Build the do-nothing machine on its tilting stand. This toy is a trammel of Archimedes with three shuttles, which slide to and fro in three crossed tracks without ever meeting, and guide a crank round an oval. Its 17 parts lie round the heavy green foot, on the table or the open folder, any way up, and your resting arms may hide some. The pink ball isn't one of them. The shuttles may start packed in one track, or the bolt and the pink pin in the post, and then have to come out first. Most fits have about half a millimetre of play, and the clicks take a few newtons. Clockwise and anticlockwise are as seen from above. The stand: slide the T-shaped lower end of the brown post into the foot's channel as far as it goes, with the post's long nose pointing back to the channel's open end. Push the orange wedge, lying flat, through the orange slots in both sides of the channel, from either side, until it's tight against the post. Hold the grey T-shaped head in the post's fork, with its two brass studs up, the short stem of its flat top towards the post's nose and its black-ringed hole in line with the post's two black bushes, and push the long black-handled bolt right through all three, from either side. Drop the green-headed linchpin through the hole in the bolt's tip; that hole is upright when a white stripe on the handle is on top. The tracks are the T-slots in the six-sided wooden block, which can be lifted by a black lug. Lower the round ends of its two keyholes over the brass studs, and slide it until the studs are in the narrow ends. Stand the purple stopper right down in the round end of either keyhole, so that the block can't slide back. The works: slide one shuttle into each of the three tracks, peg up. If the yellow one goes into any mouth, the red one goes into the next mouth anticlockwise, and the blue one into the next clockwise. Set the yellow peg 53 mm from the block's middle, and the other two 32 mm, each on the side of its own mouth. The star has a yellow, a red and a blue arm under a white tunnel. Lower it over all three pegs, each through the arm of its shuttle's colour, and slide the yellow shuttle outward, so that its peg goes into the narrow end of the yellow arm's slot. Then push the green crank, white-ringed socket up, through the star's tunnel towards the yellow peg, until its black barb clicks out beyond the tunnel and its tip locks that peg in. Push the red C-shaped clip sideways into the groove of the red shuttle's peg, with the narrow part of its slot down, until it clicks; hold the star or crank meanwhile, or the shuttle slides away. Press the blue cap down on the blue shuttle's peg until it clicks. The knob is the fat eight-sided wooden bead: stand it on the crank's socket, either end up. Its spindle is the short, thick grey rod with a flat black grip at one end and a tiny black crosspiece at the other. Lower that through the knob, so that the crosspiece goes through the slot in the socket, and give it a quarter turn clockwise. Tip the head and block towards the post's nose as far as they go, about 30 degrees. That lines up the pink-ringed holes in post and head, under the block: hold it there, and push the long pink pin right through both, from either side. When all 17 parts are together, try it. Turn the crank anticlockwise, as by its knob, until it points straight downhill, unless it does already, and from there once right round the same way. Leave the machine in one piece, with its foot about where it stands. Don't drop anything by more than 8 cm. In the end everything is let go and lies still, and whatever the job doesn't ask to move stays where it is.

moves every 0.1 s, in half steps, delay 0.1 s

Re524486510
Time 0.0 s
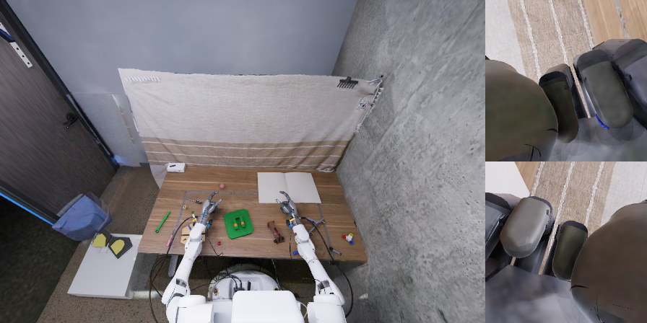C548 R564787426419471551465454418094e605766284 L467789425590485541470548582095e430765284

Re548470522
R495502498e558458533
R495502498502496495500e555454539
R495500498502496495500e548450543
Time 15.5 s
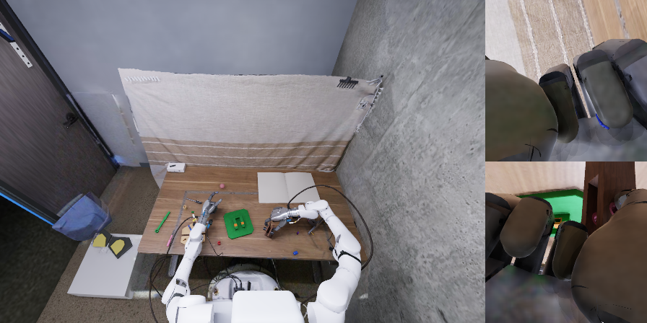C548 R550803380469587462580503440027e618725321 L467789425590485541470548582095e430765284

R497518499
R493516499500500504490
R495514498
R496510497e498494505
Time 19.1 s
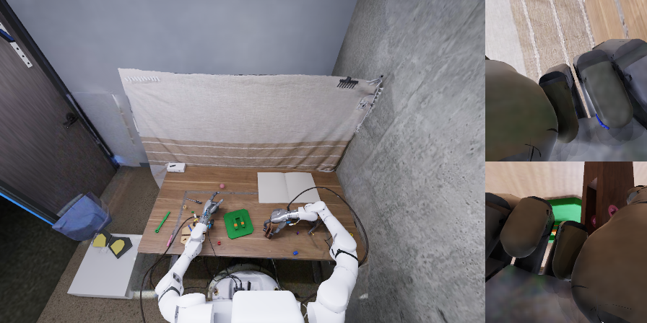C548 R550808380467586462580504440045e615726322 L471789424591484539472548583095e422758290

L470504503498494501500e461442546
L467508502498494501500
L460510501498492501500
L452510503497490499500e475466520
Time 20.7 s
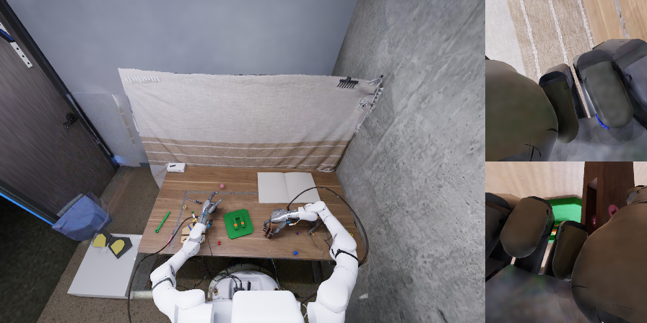C548 R550808380467586462580504440045e616725322 L467789424590485541470548582095e417750296

R511460512 L530464502514510513500
R518444513501504502516 L547448502521514518500
R521442509500508500516 L553442501523516522500
R520440496498518501508 L555444498526518523500
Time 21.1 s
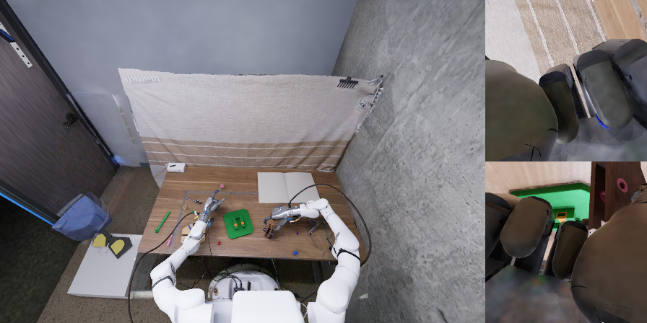C548 R551798382464586463578506438059e621721319 L475781424595492532473534590095e417748299

R520434487499526503500 L557444492526518523500
R526442472497532504500e596452404 L558450490526518523500
R523450467497534504500e583452397 L558452485526518523500
R521460466496536505500 L555456484526518523500
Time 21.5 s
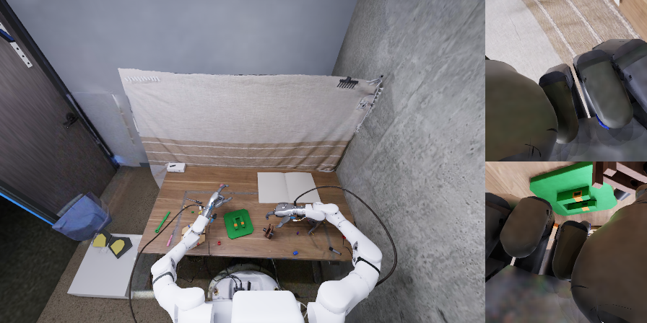C548 R552785380454584471563508422060e635714305 L487771421598504518481512597095e417745303

R517464468496538505500 L553458481526518523500
R516478466496538505500 L551464477524518524500
R511488469490530507500 L550468475524520524500
R511496474496522505500 L528480485516512512500
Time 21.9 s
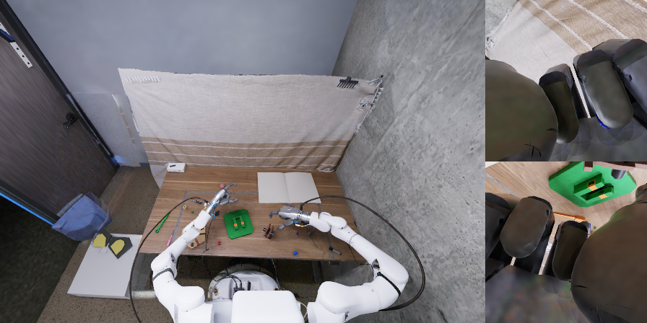C548 R553778376443580480542507409060e643709289 L497764416598518507495493600095e417742306

R513500477501528502500e505546400 L526484486516512512500
R512506467502540504500e504536376 L539488475519516519500
R510518447497552506500e502538351 L547482468524520524500
R509518436493562508500e498562322 L543484466524520524500
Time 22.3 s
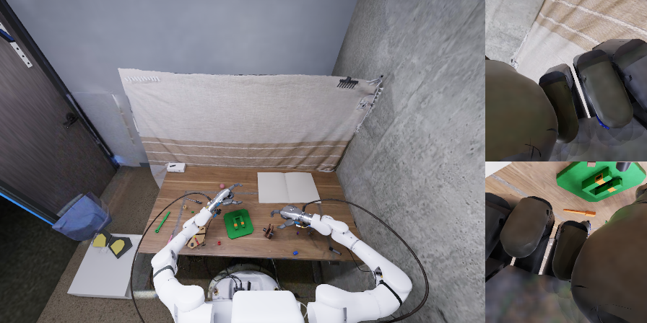C548 R555778378441580486534509406060e644713283 L504761412595530500507480598095e417740309

R510520429492572511500e491584301 L538490464524520524500
R511524422491580514500e485600284 L533496464524520524500
R525534419491590516500e477604274 L524502464522520524500
R553546420489600517500e473596270 L521506466520520525500
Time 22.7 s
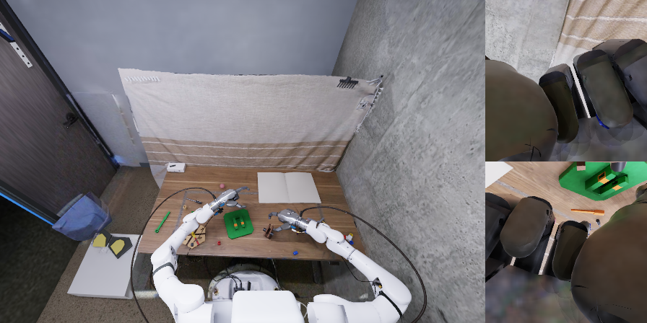C548 R547781375437577494522510403060e643722272 L511761404588547493525467591095e417736312

R575562424486604516500e468588279 L516512466520520525500
R589578425485604515500e462578301 L512514467522520524500
R587596429486594512500e458570336 L505518468520520525500
R559606428486572512500e452566385 L503518471518520525500
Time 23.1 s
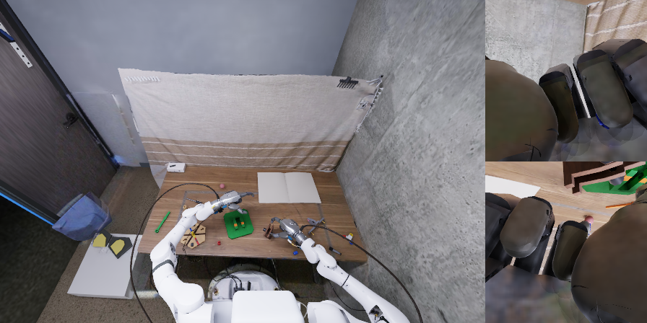C548 R557790369436572525471508405060e639735253 L513765396577563488544461581095e417733314

R509576445488532511500 L500510484512512514500
R490560473493518508500 L496516484513512516500
R500562487497522504500 L491528475517518523500
R495550487497514504500 L494512485511512517500
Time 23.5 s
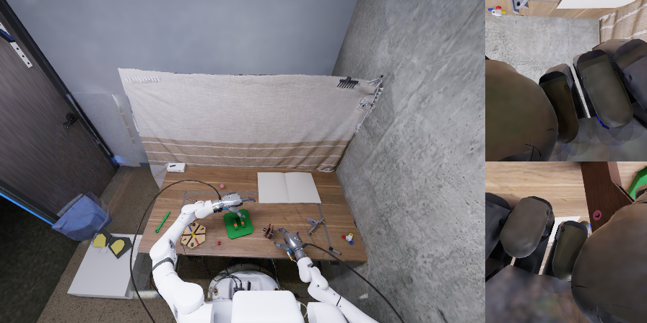C548 R559805362439571535452502412060e633743241 L512770391565575487559461571095e417730316

R492520493 L490512490511512517500
L481526481515516524500
L470532482517518527500
L465528485518520529500
